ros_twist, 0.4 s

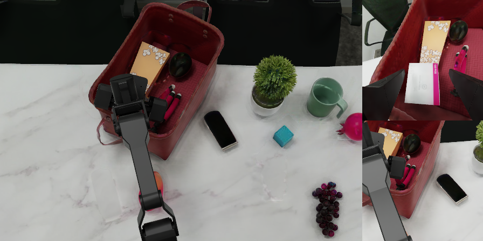R 617 -55 166, 67 -14 -73, -45 -85 -26, 75. Camera -27 14 1504, 37 -12 -92, -32 -95 0

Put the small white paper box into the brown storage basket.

twist: {linear: {x: -0.085, y: 0.018, z: 0.132}, angular: {x: 0.09, y: 0.00, z: -0.11}}
gripper: {position: 0.075}
